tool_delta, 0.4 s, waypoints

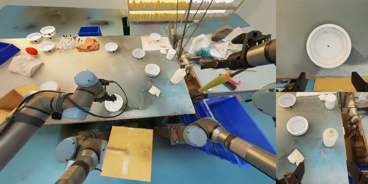R 435 337 316, -2 88 48, 100 -1 6, 87. L -200 581 172, 0 100 0, 100 0 8, 88. Camera 757, 5 91 40, 100 -5 0

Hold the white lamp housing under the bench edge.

L546585585550491483500
